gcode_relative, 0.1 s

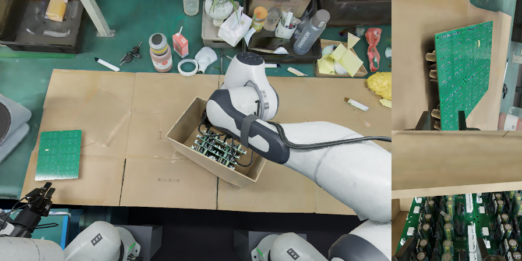R 409 -58 196, -32 14 -94, -43 -90 1, 64. L 207 585 54, 86 -13 -50, 51 5 86, 32. Camera 164 7 1073, 28 1 -96, 4 -100 0

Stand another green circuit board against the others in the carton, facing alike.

T1 G91 G1 X-0.3 Y-0.5 Z0.1 A0.0 B0.0 C0.0 S24.6
T2 G91 G1 X0.0 Y0.0 Z0.0 A0.0 B0.0 C0.0 S32.0
